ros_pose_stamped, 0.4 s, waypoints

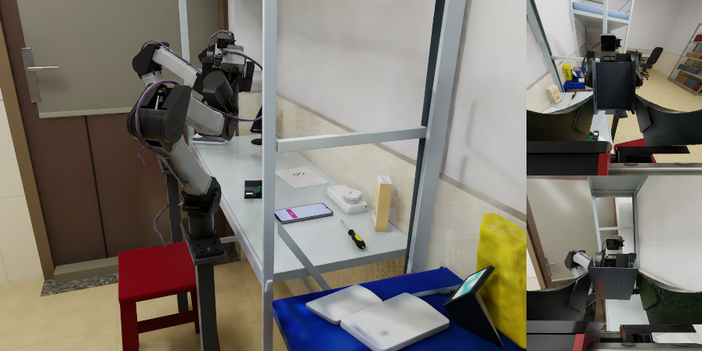R 147 -41 385, 21 76 61, 98 -19 -10, 87. L 148 -20 355, -19 -94 29, -97 23 12, 74. Camera -158 -1241 530, 31 88 -36, 94 -33 0
right_pose: {position: {x: 0.1465, y: -0.0408, z: 0.3847}, orientation: {x: -0.366, y: -0.244, z: -0.679, w: 0.588}}
right_gripper: {position: 0.0870}
left_pose: {position: {x: 0.1478, y: -0.0202, z: 0.3545}, orientation: {x: 0.405, y: -0.436, z: 0.468, w: 0.653}}
left_gripper: {position: 0.0741}

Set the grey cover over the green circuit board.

right_pose: {position: {x: 0.1463, y: -0.0439, z: 0.3927}, orientation: {x: -0.359, y: -0.237, z: -0.686, w: 0.587}}
left_pose: {position: {x: 0.1490, y: -0.0174, z: 0.3633}, orientation: {x: 0.396, y: -0.425, z: 0.488, w: 0.651}}
left_gripper: {position: 0.0336}
